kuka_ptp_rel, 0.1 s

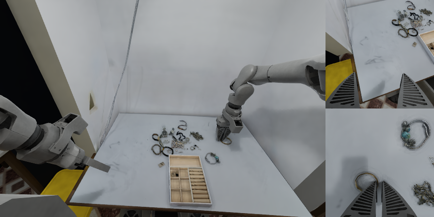R joints 11 -38 -124 -55 -45 61 21, 328 -321 16, 9 0 -100, -2 100 0, 13. L joints 154 75 -73 -143 -132 65 48, 62 274 145, 38 -14 -91, -35 -94 0, 119. Base. Camera -236 23 577, 85 0 -53, 1 -100 2

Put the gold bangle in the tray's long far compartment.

R: GRIP(13.0)
L: GRIP(118.8)
